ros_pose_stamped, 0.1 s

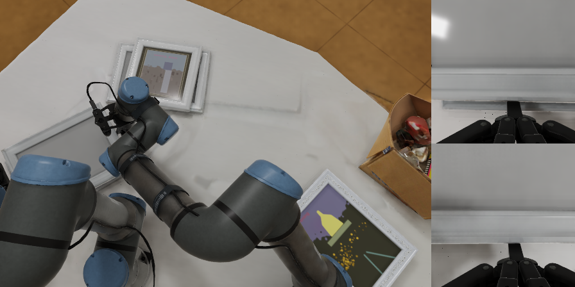R 419 414 73, -14 35 -92, 68 71 17, 0. L 143 680 75, 25 0 -97, -68 -71 -17, 1. Camera 125 -14 1148, 30 9 -95, 28 -96 0
right_pose: {position: {x: 0.4191, y: 0.4140, z: 0.0731}, orientation: {x: -0.352, y: -0.916, z: -0.143, w: 0.131}}
right_gripper: {position: 0.0003}
left_pose: {position: {x: 0.1427, y: 0.6802, z: 0.0748}, orientation: {x: -0.917, y: 0.378, z: -0.117, w: 0.046}}
left_gripper: {position: 0.0007}

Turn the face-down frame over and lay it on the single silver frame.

right_pose: {position: {x: 0.4122, y: 0.4311, z: 0.0678}, orientation: {x: -0.337, y: -0.922, z: -0.140, w: 0.134}}
left_pose: {position: {x: 0.1339, y: 0.6860, z: 0.0669}, orientation: {x: -0.922, y: 0.367, z: -0.115, w: 0.048}}
left_gripper: {position: 0.0005}
